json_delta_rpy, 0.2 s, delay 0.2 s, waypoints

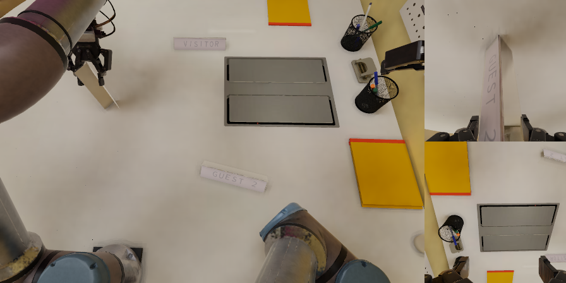R 374 -332 412, 46 3 -89, 0 100 4, 88. L 521 385 158, -72 0 -69, 0 -100 0, 56. Camera 76 2 765, 39 2 -92, 2 -100 -1

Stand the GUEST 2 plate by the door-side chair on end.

{"right": {"position": {"x": -0.5, "y": 20.0, "z": -10.0}}, "left": {"position": {"x": 0.3, "y": 0.2, "z": 2.4}, "rotation": {"roll": 0.1, "pitch": -0.8, "yaw": -0.1}, "grip": 0.84}}
